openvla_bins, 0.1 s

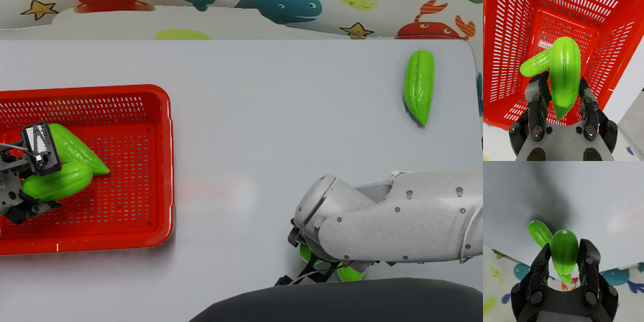R 119 125 925, 0 24 97, -81 -56 14, 52. L -299 41 926, 46 2 89, 38 90 -21, 52. Camera 1026, 0 -23 -97

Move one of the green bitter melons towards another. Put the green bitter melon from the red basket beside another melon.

124 126 128 129 131 142 23 128 128 128 128 128 128 22
